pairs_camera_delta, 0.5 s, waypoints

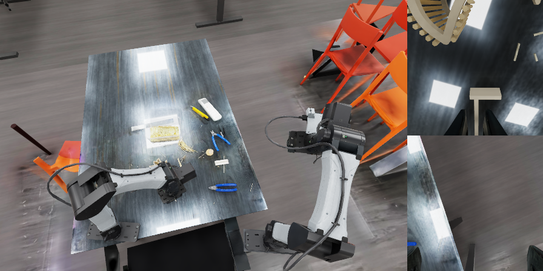R 332 29 743, 2 7 100, 100 9 -2, 80. L -130 264 935, -3 54 84, 85 -43 30, 15. Camera 949, 1 -53 -85

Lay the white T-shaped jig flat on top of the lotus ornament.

R: position x=-53 y=+32 z=+29 rotation rx=-4.7 ry=-6.6 rz=-19.9 grip=-20 | L: position x=+0 y=-1 z=-3 rotation rx=+0.1 ry=+0.2 rz=-0.1 grip=-15
